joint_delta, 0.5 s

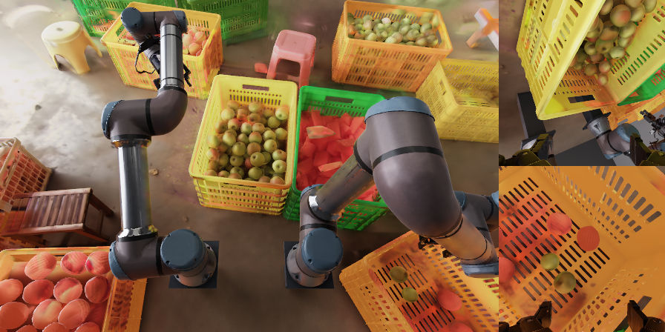R joints -6 -82 124 -125 -101 -77, 39 -627 351, -17 14 -98, 32 94 8, 82. L joints 97 -25 15 -24 -118 -167, 627 286 498, -67 -55 -49, 36 -82 44, 87. Camera -187 24 1305, 51 -1 -86, 0 -100 2

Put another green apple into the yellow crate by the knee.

R677514466513499659499 L500500500500500500501
